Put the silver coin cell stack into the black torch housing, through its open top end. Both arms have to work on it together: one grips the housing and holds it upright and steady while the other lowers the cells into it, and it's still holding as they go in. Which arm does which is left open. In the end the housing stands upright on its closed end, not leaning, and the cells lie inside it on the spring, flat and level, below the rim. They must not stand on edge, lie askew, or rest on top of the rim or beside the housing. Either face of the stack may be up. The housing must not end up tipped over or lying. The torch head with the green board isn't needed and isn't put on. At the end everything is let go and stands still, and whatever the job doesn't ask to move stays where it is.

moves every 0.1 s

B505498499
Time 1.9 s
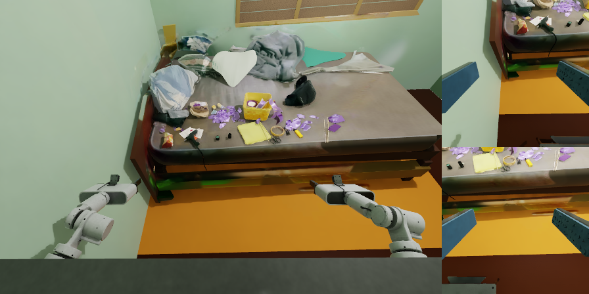C550 R607696361499569573600502500094e609640234 L399692364499565576600501500095e395640235 E500548

R496503498 B509497500
R495503498 B514495500
R497502499 B517494500
R497502499 B518493500
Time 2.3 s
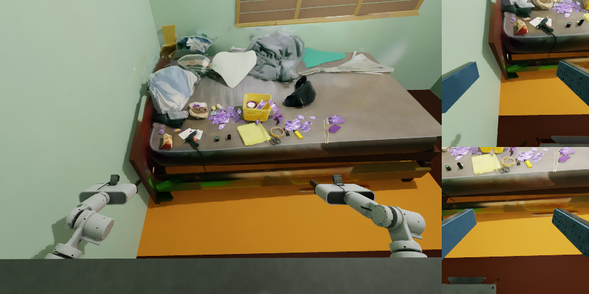C550 R607696362499569573600502500094e609640234 L399692364499565576600501500095e394640235 E500548

R497502498 B518493500
R497502498 B518493500
R497502499 B518493500
R497502499 B518493499
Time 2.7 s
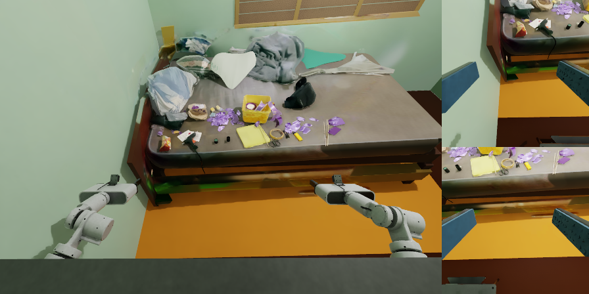C550 R607696362499569573600502500094e609640234 L399692364499565576600501500095e394640235 E500548

R497502499 B518493500
R497502499 B518493500
R497503498 B518494500
R499502499 B518494500
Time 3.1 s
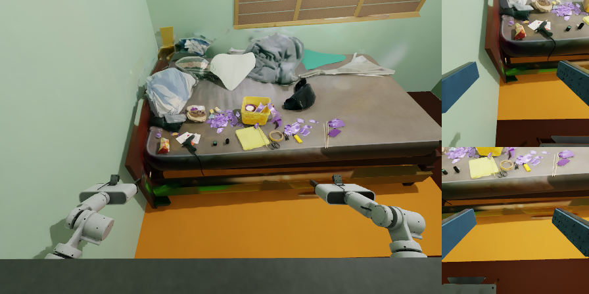C550 R607696362499569573600502500094e609640234 L399692364499565576600501500095e395640235 E500548

B517494500
B517493500
B517493500
B518493500
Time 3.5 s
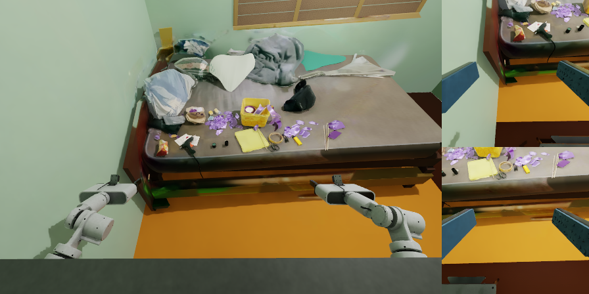C550 R607696362499569573600502500094e609640234 L399692364499565576600501500095e394640235 E500548

B518493500
B518493500
B518493500
B518493500
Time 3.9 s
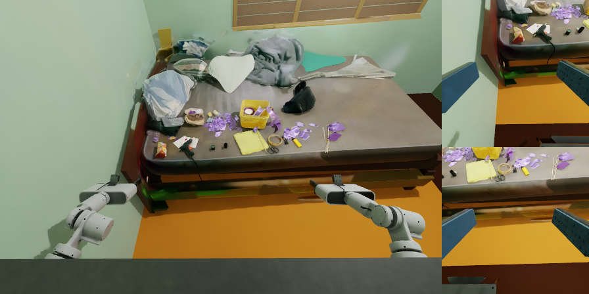C550 R607696362499569573600502500094e609640234 L399692364499565576600501500095e394640235 E500548

B518493500
B518493500
B518493500
B518493500
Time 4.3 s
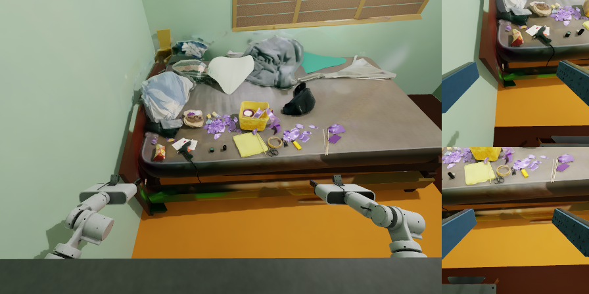C550 R607696362499569573600502500094e609640234 L399692364499565576600501500095e394640235 E500548

B518493500
B518493500
B518493500
B518494500
